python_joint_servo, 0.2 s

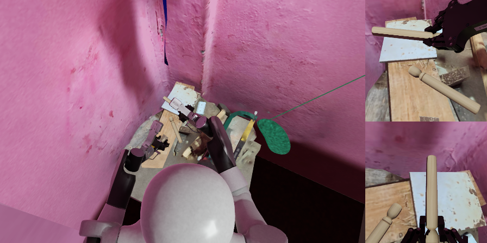R joints 40 0 -28 -64 -25 35 34, 634 30 111, 64 44 -62, 74 -56 37, 19. L joints -5 11 13 -100 2 50 -22, 495 117 54, 67 -36 -65, -47 -88 0, 31. Camera -32 15 1273, 46 1 -89, 6 -100 2
right.servo_j([0.695, 0.000, -0.497, -1.116, -0.433, 0.613, 0.599])
right.gripper.move(0.019)
left.servo_j([-0.084, 0.192, 0.221, -1.739, 0.039, 0.868, -0.382])
left.gripper.move(0.031)

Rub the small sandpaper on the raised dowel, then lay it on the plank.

right.servo_j([0.705, -0.092, -0.434, -1.044, -0.396, 0.700, 0.496])
right.gripper.move(0.000)
left.servo_j([-0.087, 0.190, 0.219, -1.737, 0.036, 0.867, -0.384])
left.gripper.move(0.044)
